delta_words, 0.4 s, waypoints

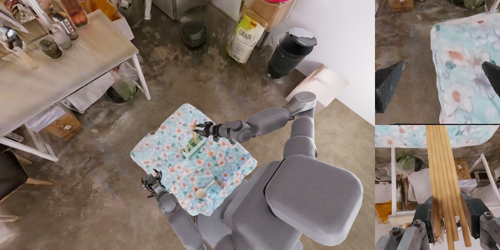R 46 1022 417, -69 64 33, -48 -6 -88, 33. L -255 1241 194, -54 59 60, 77 4 64, 88. Camera 1392, 0 92 39, 100 0 0

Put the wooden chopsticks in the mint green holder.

R down 52 tipaway 0 close 3
